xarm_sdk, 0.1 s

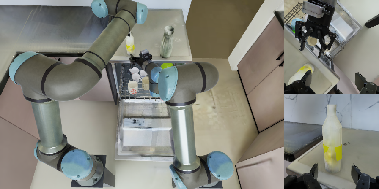R 696 68 -550, 84 41 -35, 43 -90 -3, 67. L 662 147 -390, -1 -1 -100, -69 73 0, 83. Camera -123 40 305, 51 -1 -86, 0 -100 2
right.set_servo_cartesian([696.4, 68.4, -550.1, -175.8, -69.7, 21.4])
right.set_gripper_position(648)
left.set_servo_cartesian([661.6, 146.7, -390.1, -179.8, -0.8, -136.6])
left.set_gripper_position(806)

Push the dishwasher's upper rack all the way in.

right.set_servo_cartesian([654.0, 46.8, -606.4, -174.4, -62.9, 15.6])
right.set_gripper_position(409)
left.set_servo_cartesian([645.5, 150.4, -386.4, -179.4, -0.4, -136.6])
left.set_gripper_position(850)
